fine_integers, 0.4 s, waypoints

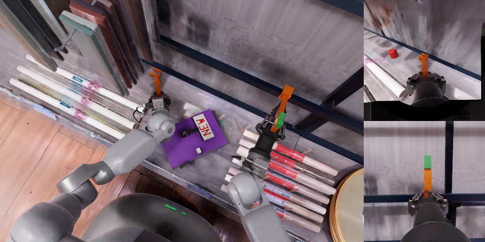R 625 -152 378, 100 0 4, 0 -100 0, 14. L 605 311 14, 61 42 -67, 58 -82 1, 20. Camera 181 -19 1291, 26 13 -96, 45 -89 0
62509,-15189,37798,21776,-11,22563,1401,60523,31114,1382,-25451,-8186,-11336,2021

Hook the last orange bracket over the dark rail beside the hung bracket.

62522,-15162,37827,21776,-11,22562,0,57558,27033,12074,-24751,-9142,-13405,0
